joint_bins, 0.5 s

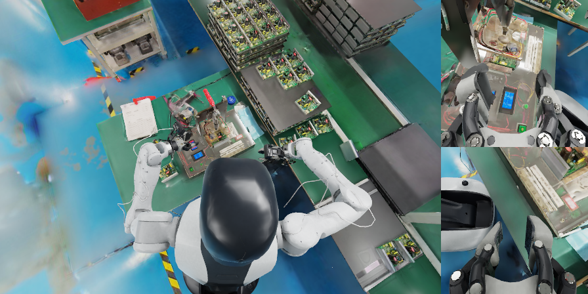R joints -17 -23 -2 -89 -54 -57 -10, 377 -202 223, -1 81 -59, 100 1 0, 33. L joints 82 -61 -91 -106 30 -35 -56, 441 179 285, 50 -74 -45, -73 -64 26, 61. Camera 77 23 1299, 31 0 -95, 3 -100 1

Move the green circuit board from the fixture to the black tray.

128 128 128 128 128 128 128 68 129 120 146 149 186 97 168 127
